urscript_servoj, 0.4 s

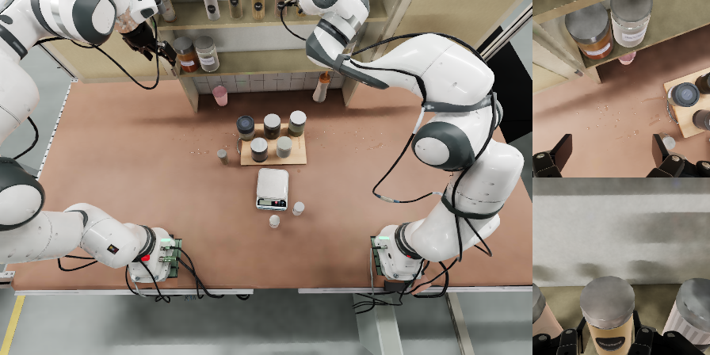R joints 25 29 13 -66 -49 135 56, 763 -107 532, 83 1 -55, 1 -100 1, 43. L joints -32 -10 15 -105 2 111 2, 557 375 475, 24 -9 -97, -34 -94 0, 84. Camera -92 24 1048, 36 1 -93, -1 -100 -1
servoj([0.4322, 0.5041, 0.2244, -1.1464, -0.8631, 2.3530, 0.9801]) # right
rq_move(125) # right
servoj([-0.5630, -0.1661, 0.2594, -1.8411, 0.0422, 1.9294, 0.0329]) # left
rq_move(1) # left

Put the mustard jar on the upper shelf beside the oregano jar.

servoj([0.4395, 0.4975, 0.2168, -1.1553, -0.8679, 2.3514, 0.9947]) # right
rq_move(189) # right
rq_move(0) # left
